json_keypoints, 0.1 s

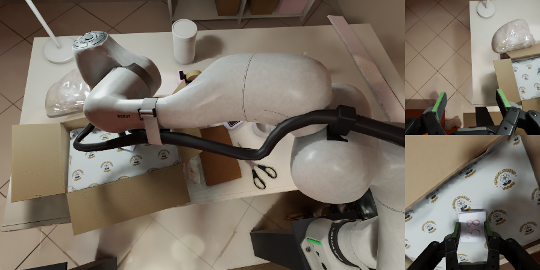R 408 119 123, -21 -1 -98, -41 -91 10, 48. L 352 542 412, 49 1 -87, 1 -100 0, 91. Camera 109 -14 809, 37 -13 -92, -16 -98 8
{"right": {"points": [433.7, 120.1, 240.3, 422.2, 149.6, 119.6, 394.3, 87.5, 126.5]}, "left": {"points": [294.0, 540.6, 516.6, 352.8, 486.2, 411.6, 351.9, 596.8, 412.0]}}

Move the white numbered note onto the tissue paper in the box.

{"right": {"points": [435.8, 124.7, 235.8, 420.1, 135.4, 116.5, 408.4, 109.6, 119.1]}}
